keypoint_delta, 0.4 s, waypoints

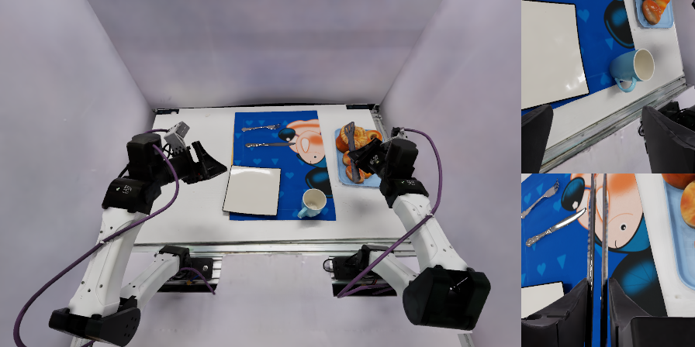R 303 651 458, -15 44 88, 79 59 -16, 15. L -143 558 349, 62 46 63, 72 -65 -24, 68. Camera 863, -2 86 51, 100 2 0

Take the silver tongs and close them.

R545506489515523501594511483 L457477458464562520410510517
